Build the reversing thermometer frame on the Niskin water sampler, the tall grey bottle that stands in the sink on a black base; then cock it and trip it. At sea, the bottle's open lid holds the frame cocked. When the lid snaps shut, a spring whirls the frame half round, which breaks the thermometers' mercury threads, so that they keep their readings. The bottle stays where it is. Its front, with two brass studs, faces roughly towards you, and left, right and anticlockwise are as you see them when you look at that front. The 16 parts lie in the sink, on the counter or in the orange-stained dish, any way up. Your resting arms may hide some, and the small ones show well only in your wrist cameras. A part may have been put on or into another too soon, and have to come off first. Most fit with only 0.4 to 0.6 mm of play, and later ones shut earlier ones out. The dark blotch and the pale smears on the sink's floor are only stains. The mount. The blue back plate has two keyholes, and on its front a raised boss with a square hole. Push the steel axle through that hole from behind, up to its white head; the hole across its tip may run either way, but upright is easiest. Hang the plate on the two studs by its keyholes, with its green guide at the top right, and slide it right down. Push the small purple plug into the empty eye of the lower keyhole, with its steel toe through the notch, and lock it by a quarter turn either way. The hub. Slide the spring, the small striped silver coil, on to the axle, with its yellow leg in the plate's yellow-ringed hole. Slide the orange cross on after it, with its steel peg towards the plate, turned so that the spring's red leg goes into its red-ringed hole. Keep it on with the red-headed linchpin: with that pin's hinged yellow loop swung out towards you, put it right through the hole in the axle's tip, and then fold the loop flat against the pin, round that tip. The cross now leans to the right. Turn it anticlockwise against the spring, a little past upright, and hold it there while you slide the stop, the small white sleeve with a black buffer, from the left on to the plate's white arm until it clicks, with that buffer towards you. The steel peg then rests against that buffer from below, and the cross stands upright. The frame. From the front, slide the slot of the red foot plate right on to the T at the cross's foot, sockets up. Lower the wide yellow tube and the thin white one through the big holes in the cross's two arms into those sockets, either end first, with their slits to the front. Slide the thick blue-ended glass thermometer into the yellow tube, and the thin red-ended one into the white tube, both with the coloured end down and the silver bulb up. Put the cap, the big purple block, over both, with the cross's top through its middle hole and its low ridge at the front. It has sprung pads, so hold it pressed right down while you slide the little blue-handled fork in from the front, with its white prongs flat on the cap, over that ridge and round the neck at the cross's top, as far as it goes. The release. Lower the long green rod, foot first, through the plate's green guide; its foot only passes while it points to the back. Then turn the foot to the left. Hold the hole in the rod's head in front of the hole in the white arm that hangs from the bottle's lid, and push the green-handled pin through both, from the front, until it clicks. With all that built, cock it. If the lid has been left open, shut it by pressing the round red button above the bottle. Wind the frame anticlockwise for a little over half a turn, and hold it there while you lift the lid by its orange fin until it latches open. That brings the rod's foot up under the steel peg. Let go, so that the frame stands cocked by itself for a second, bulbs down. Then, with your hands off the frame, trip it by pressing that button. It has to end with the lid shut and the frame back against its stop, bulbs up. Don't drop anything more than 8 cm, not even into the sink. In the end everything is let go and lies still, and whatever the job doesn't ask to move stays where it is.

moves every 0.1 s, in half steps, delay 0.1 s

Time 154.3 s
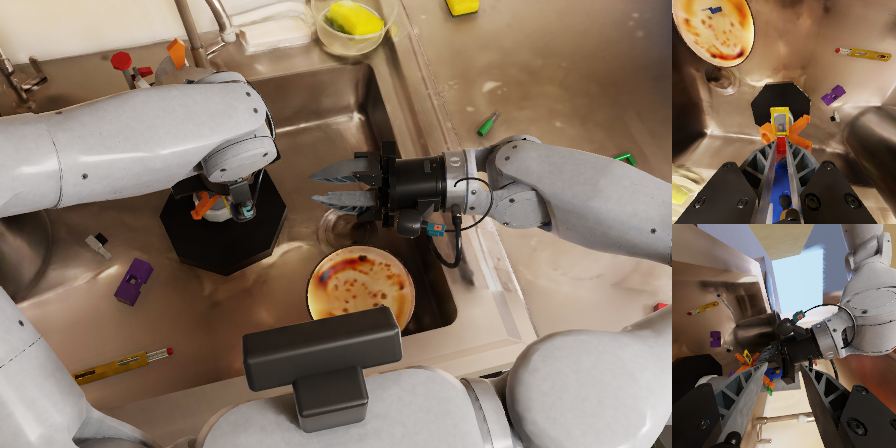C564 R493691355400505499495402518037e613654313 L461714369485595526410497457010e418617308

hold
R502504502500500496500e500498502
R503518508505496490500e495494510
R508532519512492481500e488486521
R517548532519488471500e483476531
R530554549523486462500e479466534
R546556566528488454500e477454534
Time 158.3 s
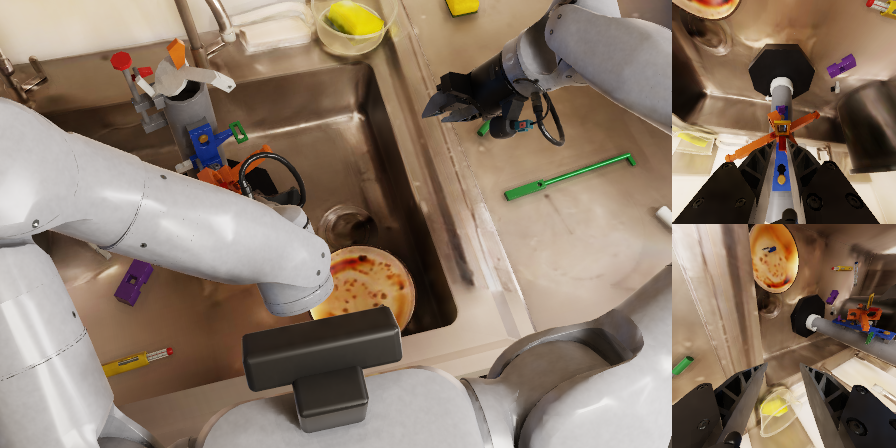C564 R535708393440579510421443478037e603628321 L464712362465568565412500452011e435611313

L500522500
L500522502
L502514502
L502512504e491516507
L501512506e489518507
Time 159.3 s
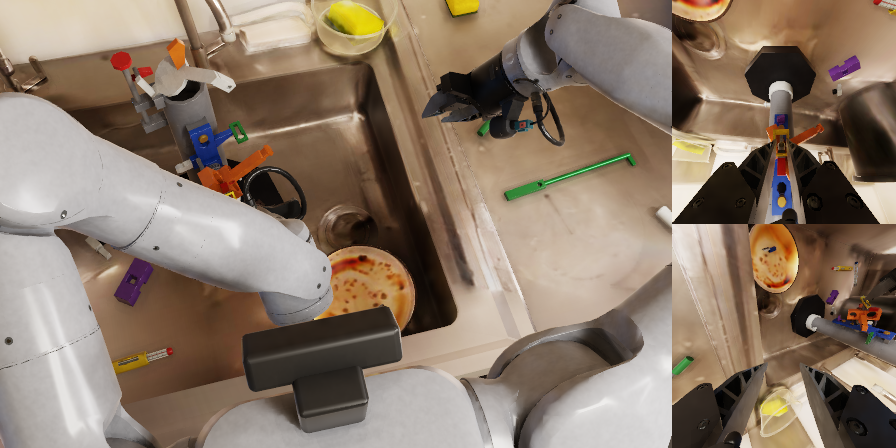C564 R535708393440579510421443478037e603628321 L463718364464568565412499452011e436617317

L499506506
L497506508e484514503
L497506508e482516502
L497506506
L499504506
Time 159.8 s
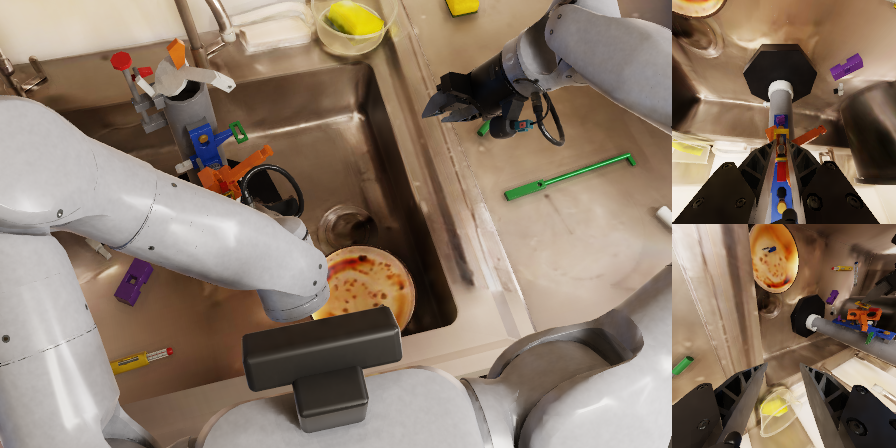C564 R535708393440579510421443478037e603628321 L462720365465568565412499452011e434619318

L499504506
L499504506
L497506506
L497504506e486514501
L497502508e482514500
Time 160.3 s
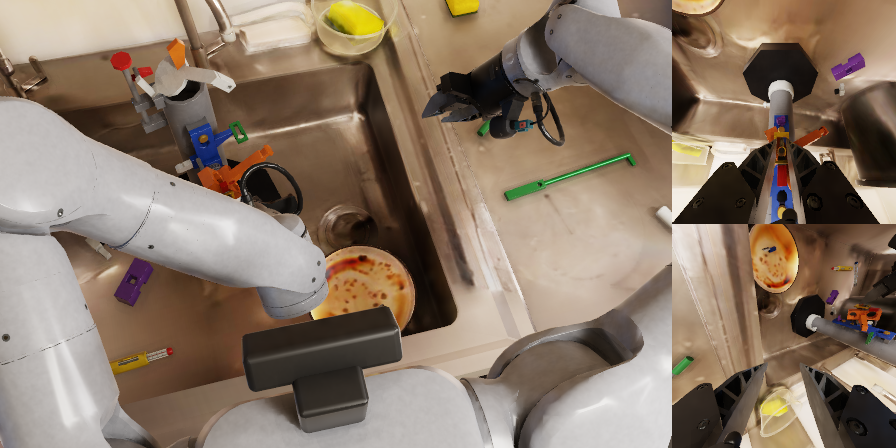C564 R535708393440579510421443478037e603628321 L462720366465568565412499453011e433620318

L495502510
L495500512
L495498512
L495496510
L495496510
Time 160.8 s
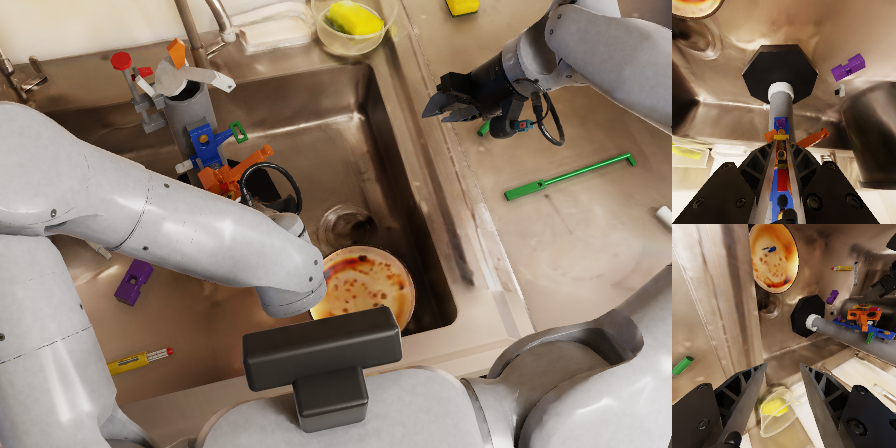C564 R535708393440579510421443478037e603628321 L462721366465568564412499453011e432622318

L497496510
L497496510
L495496510
L495496510
L495496510
L497496510
L497496508
L499494506
L501496494502498498500
L502498482500496498500
L504500474
L507500470498498498500
L508500481
L495502490498498496500
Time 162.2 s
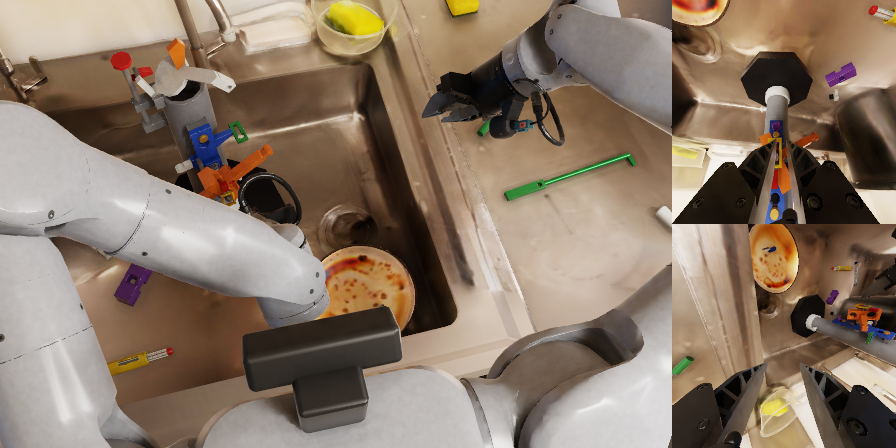C564 R535708393440579510421443478037e603628321 L462721361464569563413500450011e431622318

L481504492498496496500
L471504491496494496500
L471502491496494496500
L473502492498494496500
L473504490496494496500
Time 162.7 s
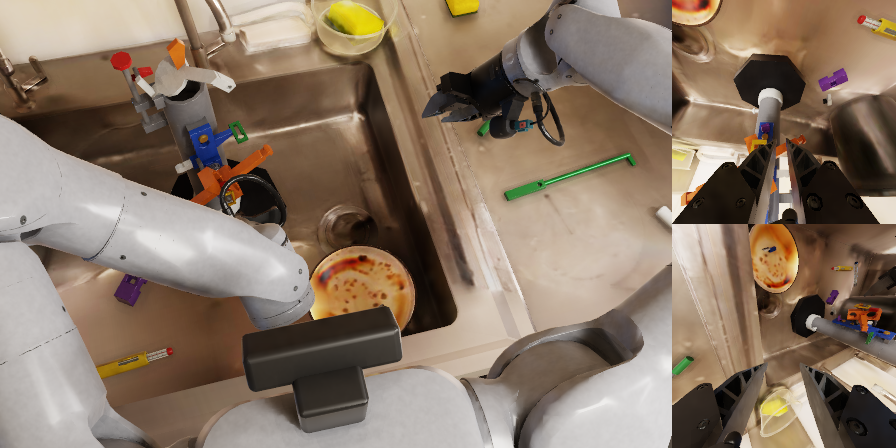C564 R535708393440579510421443478037e603628321 L456722359463572559416501446011e425622315

L477504492496496496500e461510485
L475502492498496496500e461512483
L475506488497494494500
L473506490496494496500
L473504492496494496500
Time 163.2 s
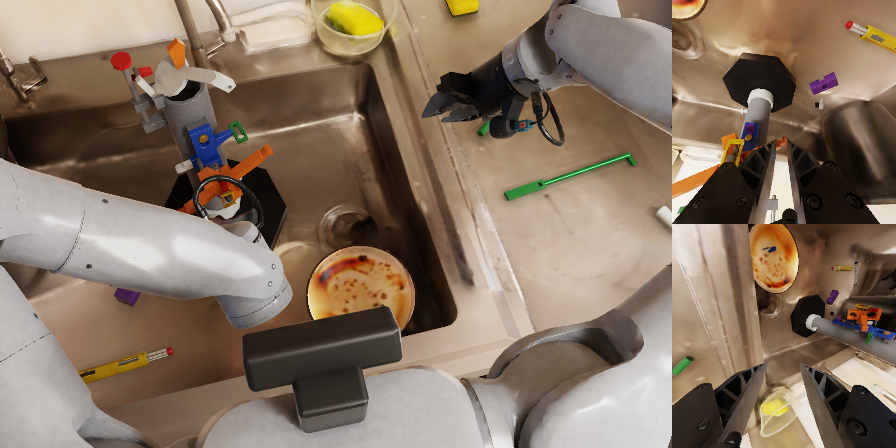C564 R535708393440579510421443478037e603628321 L449723357463574556418503442011e417623311

L473504490496494496500
L473504492496494496500
L477504492496496496500
L475502492498494496512
L473504490496494496512e466514473
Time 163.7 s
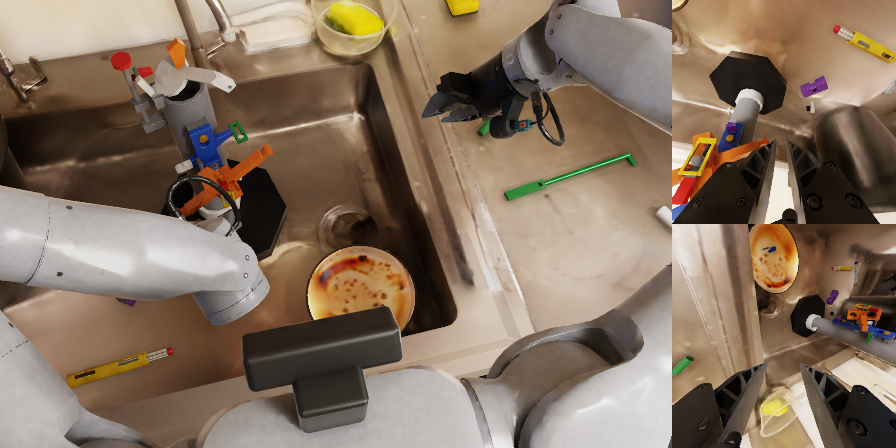C564 R535708393440579510421443478037e603628321 L442724355463577552422504438015e410624306

L473504492496494496507e464514471
L473504490497494494500
L475504490496494496500
L475504492498494496500
L478502494498496496500
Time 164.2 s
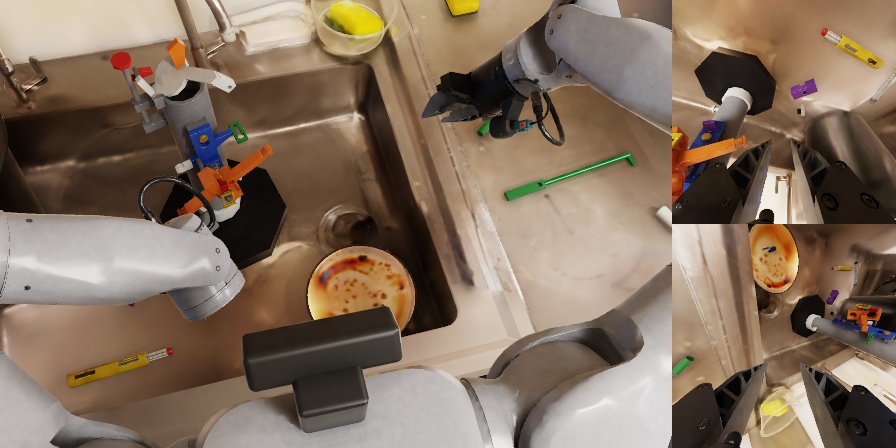C564 R535708393440579510421443478037e603628321 L435725352463580547425505434022e403626300

L486502495
L488500497498498498500
L486502495498498498500
L484502497498496496500
L486502497
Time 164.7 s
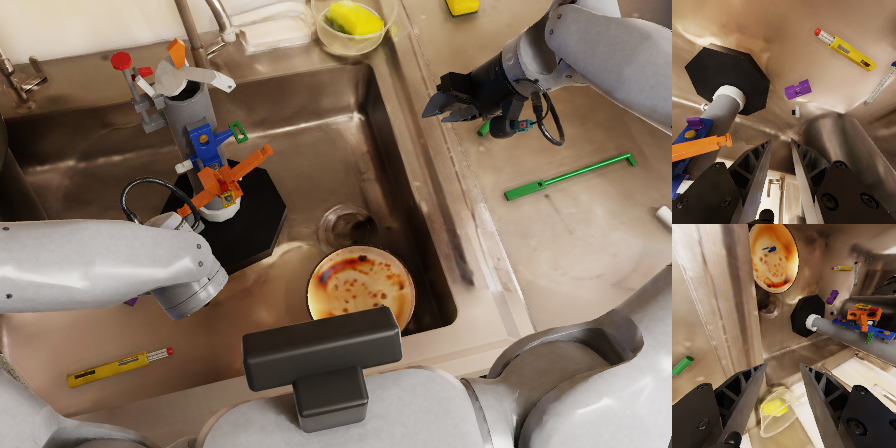C564 R535708393440579510421443478037e603628321 L432725351464582545427505432022e400626296

L486500497500496498500
L488500497
L490500499498498498500
L492502499
L490500499
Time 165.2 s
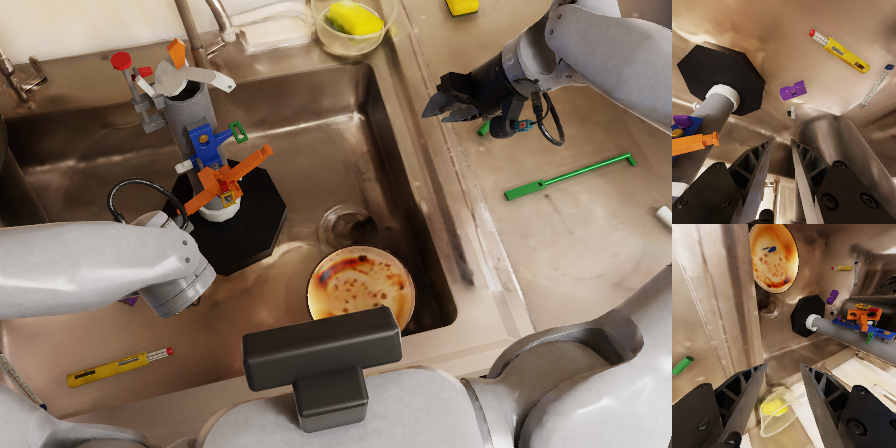C564 R535708393440579510421443478037e603628321 L429726350464583543429505430022e397627292

L492500499500498498500
L494500499
L494500499
L492500499500498498500
L494500499
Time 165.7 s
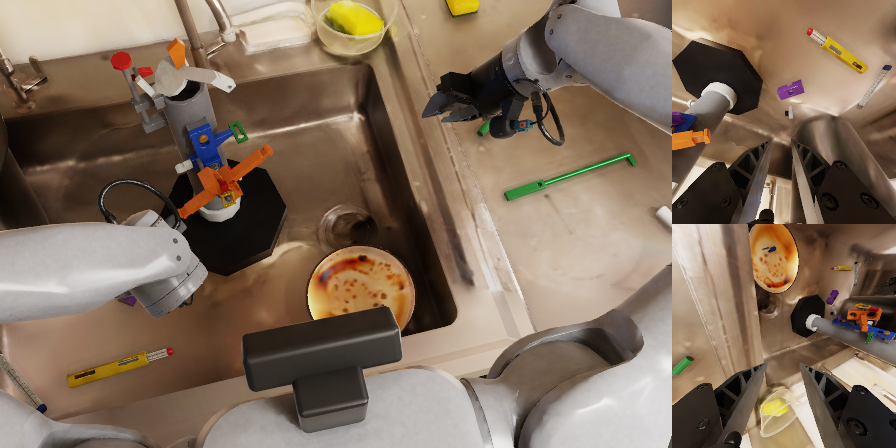C564 R535708393440579510421443478037e603628321 L427726349464583542430506429022e396627290

L494502499
L494502499498500498500
L494500499
L492498499500498500500
L492500499
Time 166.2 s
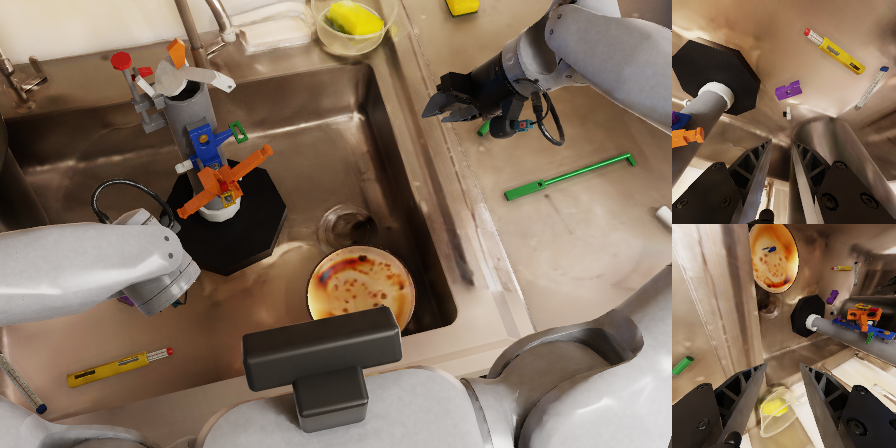C564 R535708393440579510421443478037e603628321 L425726349465584541430506428022e395628289

L494500499
hold
hold
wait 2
L498512504498498498500e503502506
L487546507490496497500e514504527
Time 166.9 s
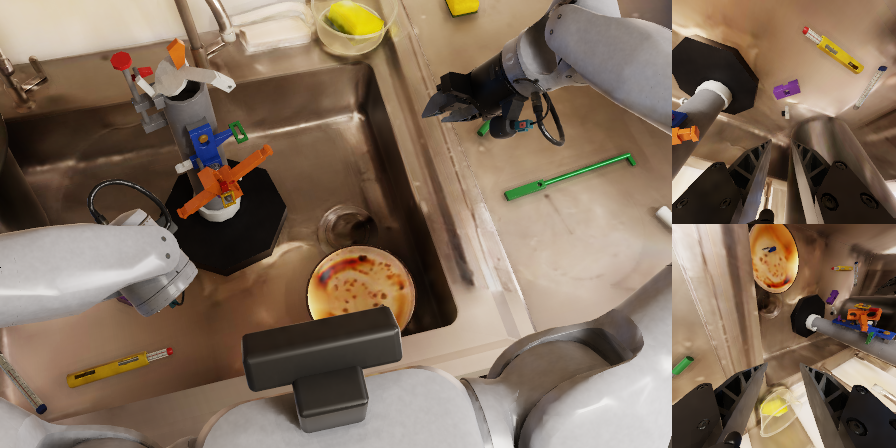C564 R535708393440579510421443478037e603628321 L424728349465585540432506427022e397628292

L469586509482494498500e531506555
L453614514480492502500e546512576
L440624523482490504500e559524589
L435620537490492505500e569532590
L437602553497494506500e571538580
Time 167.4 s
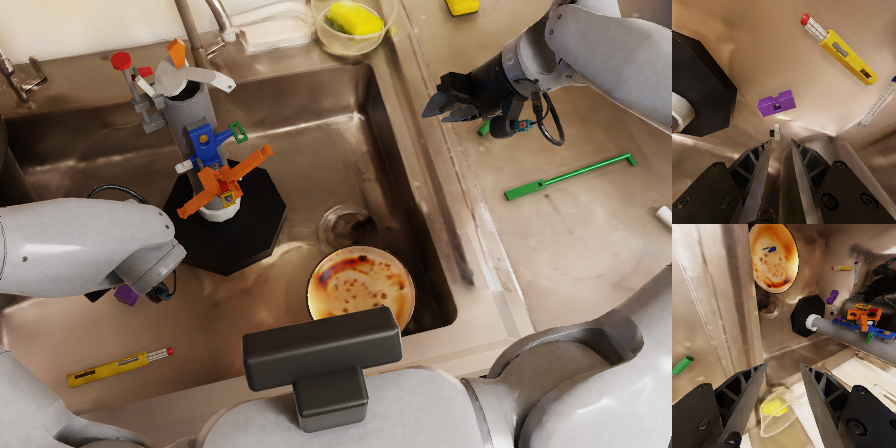C564 R535708393440579510421443478037e603628321 L413754355464589526437497422022e406632305

L447578560503496506500e568540568
L465554559508500505500e558534551
L480530540506502503500e537522531
L492512517e517510514
L500504504
